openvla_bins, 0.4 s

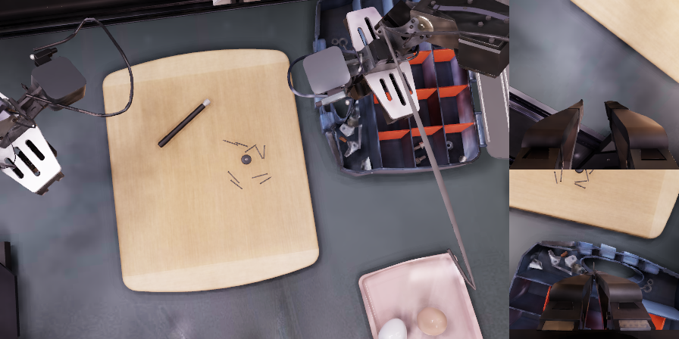R 138 -110 828, -27 26 93, -36 -92 15, 0. L -290 -21 778, 0 16 99, 68 73 -11, 21. Camera 888, 0 -16 -99

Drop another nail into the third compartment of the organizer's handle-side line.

152 115 131 128 130 138 0 128 128 128 128 128 128 104
